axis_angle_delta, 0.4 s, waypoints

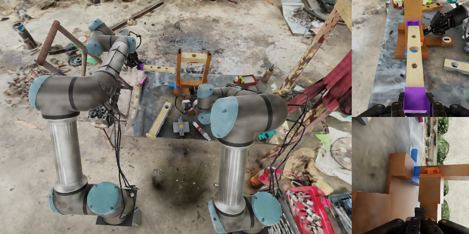R 684 -24 63, 90 23 -37, 37 7 93, 0. L 747 295 186, -1 -60 -80, -100 1 0, 36. Camera -135 47 1015, 54 1 -84, 6 -100 2

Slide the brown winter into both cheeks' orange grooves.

right position: 0.5 -0.1 0.3; rotation: 0.01 1.00 0.01 0.3; gripper: 0.0
left rotation: 0.27 -0.21 -0.94 0.1; gripper: 0.0
